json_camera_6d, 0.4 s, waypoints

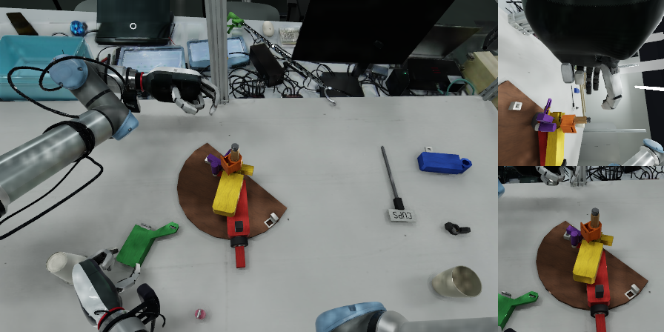R -338 255 725, 12 4 99, -94 -31 13, 77, tips -28 93 199, -27 183 198, -52 159 185, -19 106 114, -62 116 85. L -126 -164 754, 63 34 -70, -78 30 -55, 53, tips -66 -96 181, -64 -168 184, -84 -159 173, -37 -102 119, -79 -117 77. Camera 844, 5 -50 -86
{"right": {"position": [-0.338, 0.255, 0.725], "rotation": [-0.312, 0.950, 0.004, -0.942, -0.310, 0.125], "gripper": 0.077, "thumb": [-0.028, 0.093, 0.199], "index": [-0.027, 0.183, 0.198], "middle": [-0.052, 0.159, 0.185], "ring": [-0.019, 0.106, 0.114], "little": [-0.062, 0.116, 0.085]}, "left": {"position": [-0.126, -0.164, 0.754], "rotation": [-0.024, -0.888, -0.459, -0.778, 0.305, -0.549], "gripper": 0.053, "thumb": [-0.066, -0.096, 0.181], "index": [-0.064, -0.168, 0.184], "middle": [-0.084, -0.159, 0.173], "ring": [-0.037, -0.102, 0.119], "little": [-0.079, -0.117, 0.077]}}

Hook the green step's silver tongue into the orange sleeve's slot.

{"right": {"position": [-0.333, 0.256, 0.762], "rotation": [-0.312, 0.950, 0.007, -0.942, -0.311, 0.126], "gripper": 0.084, "thumb": [-0.028, 0.093, 0.199], "index": [-0.027, 0.182, 0.198], "middle": [-0.052, 0.159, 0.185], "ring": [-0.018, 0.106, 0.114], "little": [-0.062, 0.116, 0.085]}, "left": {"position": [-0.126, -0.164, 0.754], "rotation": [-0.024, -0.888, -0.460, -0.779, 0.305, -0.548], "gripper": 0.060, "thumb": [-0.066, -0.096, 0.180], "index": [-0.064, -0.168, 0.184], "middle": [-0.084, -0.159, 0.173], "ring": [-0.037, -0.102, 0.119], "little": [-0.079, -0.117, 0.077]}}
